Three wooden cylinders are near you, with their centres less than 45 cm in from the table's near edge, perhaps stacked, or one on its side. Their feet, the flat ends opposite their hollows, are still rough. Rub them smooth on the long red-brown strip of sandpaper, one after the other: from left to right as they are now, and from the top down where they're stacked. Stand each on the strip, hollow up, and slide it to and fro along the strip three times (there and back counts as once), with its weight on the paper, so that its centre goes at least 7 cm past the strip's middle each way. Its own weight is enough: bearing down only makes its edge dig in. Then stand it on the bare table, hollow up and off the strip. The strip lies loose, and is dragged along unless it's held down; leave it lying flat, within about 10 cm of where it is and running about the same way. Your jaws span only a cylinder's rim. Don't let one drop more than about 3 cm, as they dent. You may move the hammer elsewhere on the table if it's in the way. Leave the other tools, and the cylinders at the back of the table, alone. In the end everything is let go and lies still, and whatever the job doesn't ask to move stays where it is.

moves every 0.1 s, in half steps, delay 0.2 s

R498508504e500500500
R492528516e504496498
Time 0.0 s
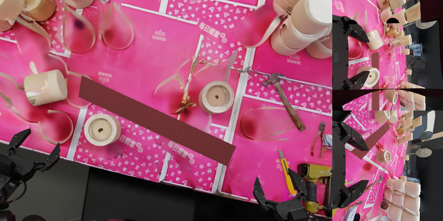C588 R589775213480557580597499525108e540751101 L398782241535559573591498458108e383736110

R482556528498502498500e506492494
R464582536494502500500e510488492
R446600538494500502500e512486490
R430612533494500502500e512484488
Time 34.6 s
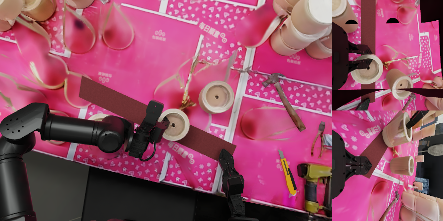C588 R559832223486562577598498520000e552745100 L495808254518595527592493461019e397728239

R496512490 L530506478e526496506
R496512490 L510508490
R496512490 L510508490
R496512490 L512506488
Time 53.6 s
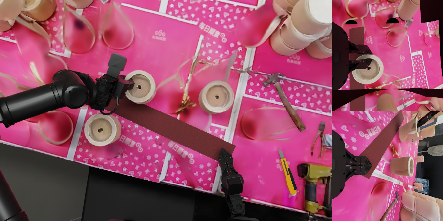C588 R558832223485562577598498520000e552745100 L464803293514596526592498460017e385706240

R502512490 L536484554502498494490
R502512490 L526486532
R502512490 L524494522
R502512490 L526504518500502494490
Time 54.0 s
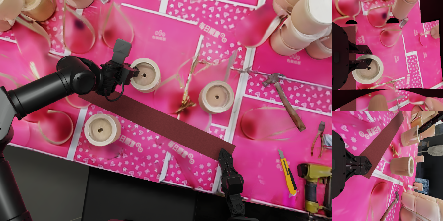C588 R558832223485562577598498520000e552745100 L467803302514595527592497460017e392706243

R502512490 L524504518
R502512490 L516506510
R502512490 L516506504
R502512490 L516506502
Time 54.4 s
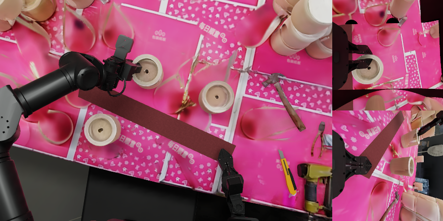C588 R558832223485562577598498520000e552745100 L469805305515595526592496460017e396707244

R502512490 L518502502
R502512490 L516500504
R502512490 L516498502
R502512490 L516502500
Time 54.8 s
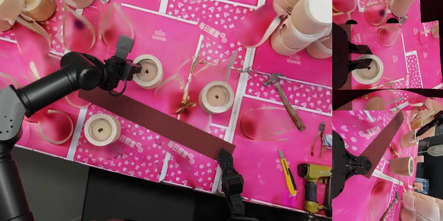C588 R558832223485562577598498520000e552745100 L469808305515595526592496460018e397708244

R502512490 L516504500
R502512490 L514504498
R502512490 L512504496
R502512490 L512504496
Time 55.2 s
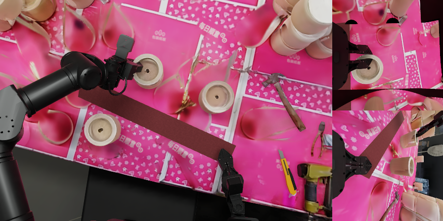C588 R558832223485562577598498520000e552745100 L470808306516595527592496460018e397708244

R502512490 L512502496
R502512490 L512502496
R502512490 L512504496
R502512490 L512504496
R502512490 L512502496
R502512490 L512502496500500496532
R502512490 L512504496500500496532
R502512490 L510502494498500498528
R502512490 L510500494498502498512
R502512490 L508498498
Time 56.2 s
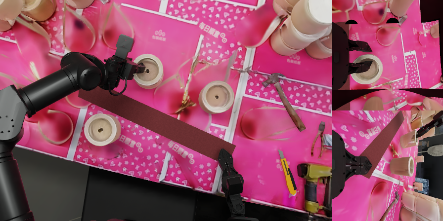C588 R558832223485562577598498520000e552745100 L470808306516595527592495461041e397708244

R502512490
R502512490
R502512490
R502512490 L502488498
R502512490 L502476498
R502512490 L500458502
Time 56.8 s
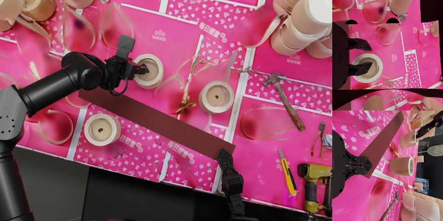C588 R558832223485562577598498520000e552745100 L471808305517595526591494460048e397708244

R502512490 L500446504
R502512490 L486432484
R502512490 L472426466
R502512490 L480454476
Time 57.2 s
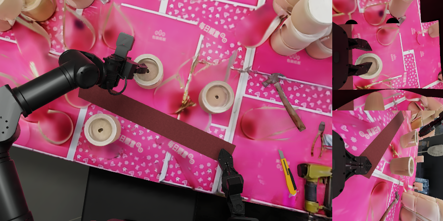C588 R558832223485562577598498520000e552745100 L470798304517595526592495460048e394704243

R502512490 L498484492
R502512490
R502512490
R502512490
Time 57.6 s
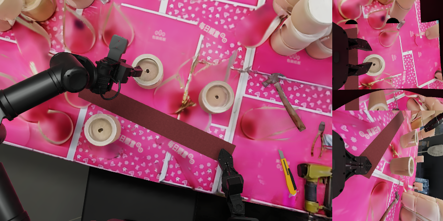C588 R558832223485562577598498520000e552745100 L468792301518595526591494460048e388700242

R502512490
R502512490
R502512490
R502512490 L490500498502502502500e494496498
R502512490 L462500492504508506500e474488490
R502512490 L424500483506516510500e448476478
R502512490 L394502465508522512500e424468465
R502512490 L380506441506526512500e408466449
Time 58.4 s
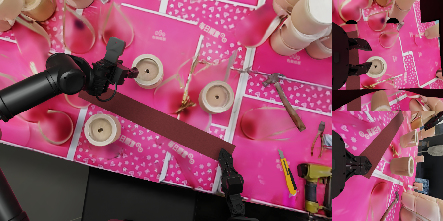C588 R558832223485562577598498520000e552745100 L462792300516595528590498456048e384699240

R502512490 L379512413502528512500e403470437
R502512490 L389514391498530508500e403480425
R502512490 L413516373494532504500e407492417
R502512490 L441514364492530498500e419502415
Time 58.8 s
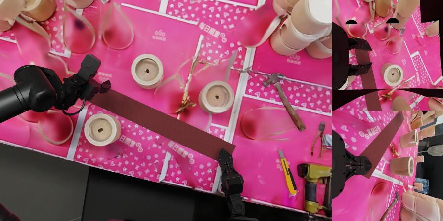C588 R558832223485562577598498520000e552745100 L438794287514595529579507439048e365693229

R502512490 L471510368492528494500e433512419
R502512490 L491506384494524492500e447518428
R502512490 L505500410496518492500e464518444
R502512490 L508498444498510494500e480512466
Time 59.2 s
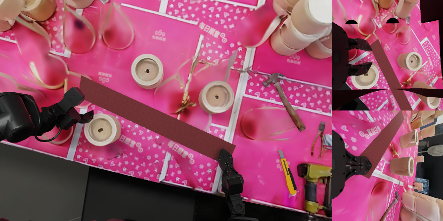C588 R558832223485562577598498520000e552745100 L427797261521596521564503424048e350694213

R502512490 L506498478e492504486
R502512490 L502500496
R502512490
R502512490
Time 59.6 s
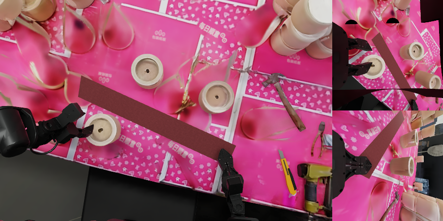C588 R558832223485562577598498520000e552745100 L428797251525595518559499420048e345696206

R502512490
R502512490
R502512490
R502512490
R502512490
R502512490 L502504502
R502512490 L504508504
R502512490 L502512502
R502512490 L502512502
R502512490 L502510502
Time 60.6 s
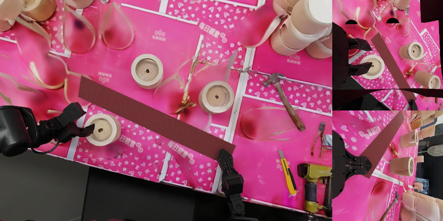C588 R558832223485562577598498520000e552745100 L428797251526595518559499419048e346696207

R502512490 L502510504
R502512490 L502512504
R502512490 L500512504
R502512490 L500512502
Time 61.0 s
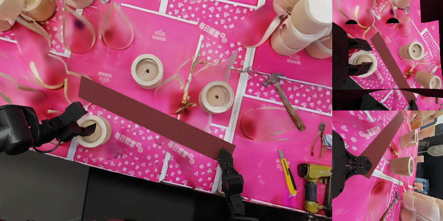C588 R558832223485562577598498520000e552745100 L429799252526595518559499419048e347696209

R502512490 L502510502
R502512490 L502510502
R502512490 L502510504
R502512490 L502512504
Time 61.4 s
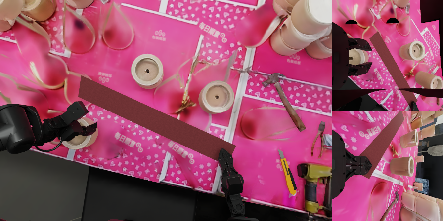C588 R558832223485562577598498520000e552745100 L430801253526595518559499419048e348696211

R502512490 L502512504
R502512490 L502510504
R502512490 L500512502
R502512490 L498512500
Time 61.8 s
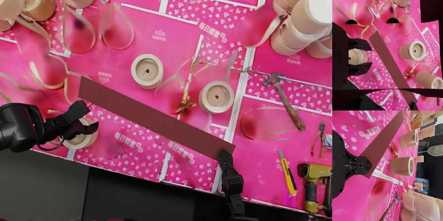C588 R558832223485562577598498520000e552745100 L431803253526595518559499419048e349696212

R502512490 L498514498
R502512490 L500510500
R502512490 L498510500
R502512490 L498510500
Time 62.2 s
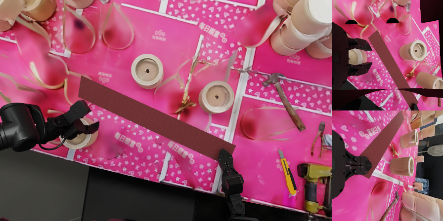C588 R558832223485562577598498520000e552745100 L431805253526595518559499419048e350696213

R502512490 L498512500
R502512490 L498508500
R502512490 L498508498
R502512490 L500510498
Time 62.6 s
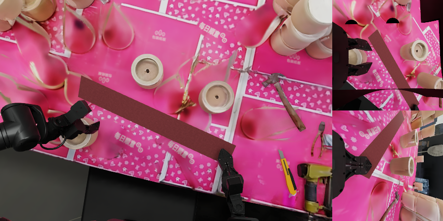C588 R558832223485562577598498520000e552745100 L431807254526595518559500419048e350696214

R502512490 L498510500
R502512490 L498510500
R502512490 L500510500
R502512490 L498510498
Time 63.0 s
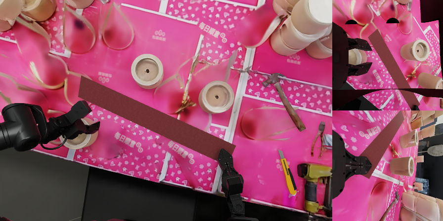C588 R558832223485562577598498520000e552745100 L431809254526595518559500419048e351697215

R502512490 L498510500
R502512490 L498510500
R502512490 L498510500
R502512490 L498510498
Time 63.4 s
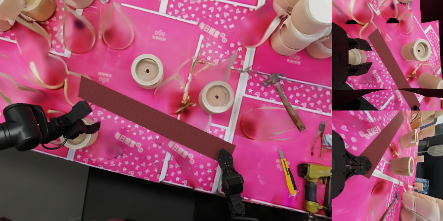C588 R558832223485562577598498520000e552745100 L431810254526595518559500419048e351697215

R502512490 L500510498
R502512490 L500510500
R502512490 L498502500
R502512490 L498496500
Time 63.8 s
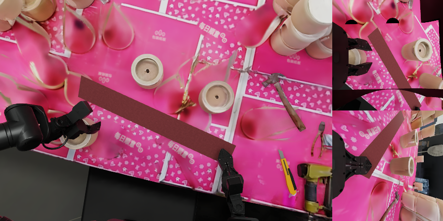C588 R558832223485562577598498520000e552745100 L431812254526595518559499419048e352698216

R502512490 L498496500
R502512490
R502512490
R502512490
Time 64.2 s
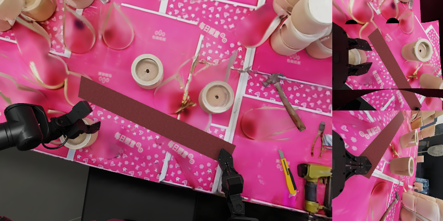C588 R558832223485562577598498520000e552745100 L430812254525595518559500420048e351698216

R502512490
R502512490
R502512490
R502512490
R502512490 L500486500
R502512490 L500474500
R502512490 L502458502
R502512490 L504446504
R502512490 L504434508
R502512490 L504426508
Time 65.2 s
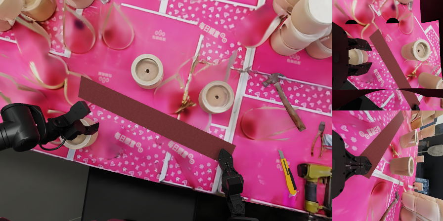C588 R558832223485562577598498520000e552745100 L430806252525595517559499420048e350696213

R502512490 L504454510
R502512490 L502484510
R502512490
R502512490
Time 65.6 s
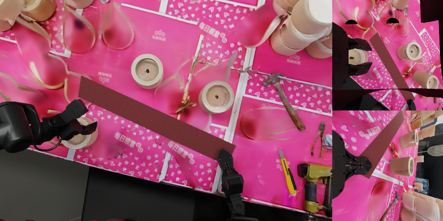C588 R558832223485562577598498520000e552745100 L431795253525595518559499420048e348694210

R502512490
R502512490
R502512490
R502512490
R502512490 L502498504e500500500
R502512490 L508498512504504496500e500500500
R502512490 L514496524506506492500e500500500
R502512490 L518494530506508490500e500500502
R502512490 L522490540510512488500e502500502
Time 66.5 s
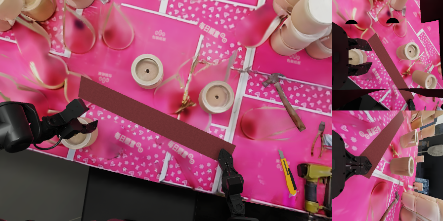C588 R558832223485562577598498520000e552745100 L432795255528594519558500418048e348694210

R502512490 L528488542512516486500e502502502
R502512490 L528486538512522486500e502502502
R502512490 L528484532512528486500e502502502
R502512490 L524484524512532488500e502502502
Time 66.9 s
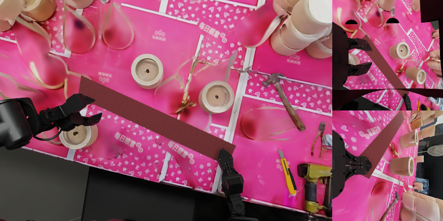C588 R558832223485562577598498520000e552745100 L438792264541588523546502411048e348694211

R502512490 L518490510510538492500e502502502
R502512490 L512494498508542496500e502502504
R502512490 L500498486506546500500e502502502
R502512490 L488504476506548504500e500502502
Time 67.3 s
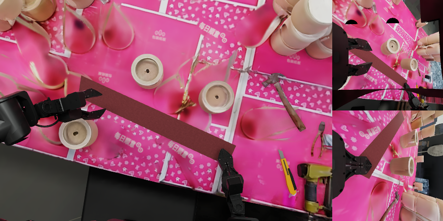C588 R558832223485562577598498520000e552745100 L443788267553584516518507402048e348694211

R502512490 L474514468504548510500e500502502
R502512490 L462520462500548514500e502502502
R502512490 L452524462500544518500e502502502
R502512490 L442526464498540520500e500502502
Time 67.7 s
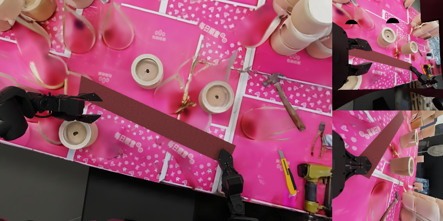C588 R558832223485562577598498520000e552745100 L439789261551586501485511402048e349695211

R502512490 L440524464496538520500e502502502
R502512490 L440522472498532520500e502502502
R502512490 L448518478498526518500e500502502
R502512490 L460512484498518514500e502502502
